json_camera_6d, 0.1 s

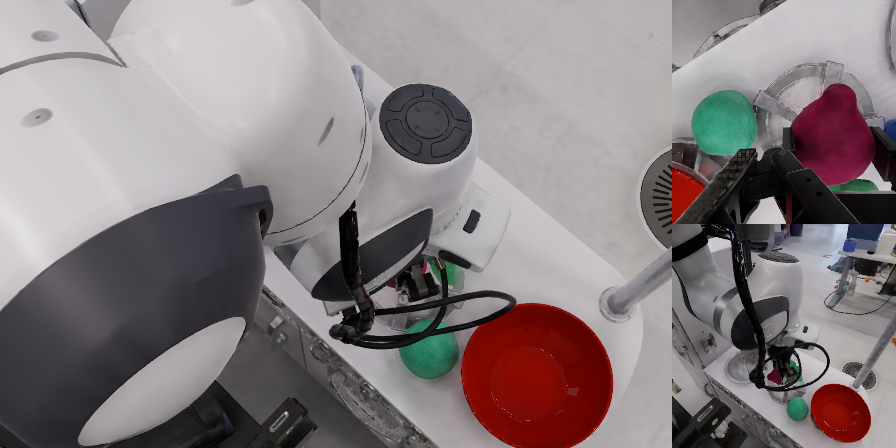R 64 38 979, -1 33 94, -30 -90 31, 55. Camera 1036, 0 -33 -94
{"arm": {"position": [0.064, 0.038, 0.979], "rotation": [-0.953, 0.283, -0.108, -0.303, -0.901, 0.312], "gripper": 0.055}}

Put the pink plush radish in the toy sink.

{"arm": {"position": [0.064, 0.037, 0.976], "rotation": [-0.956, 0.274, -0.103, -0.293, -0.903, 0.315], "gripper": 0.014}}
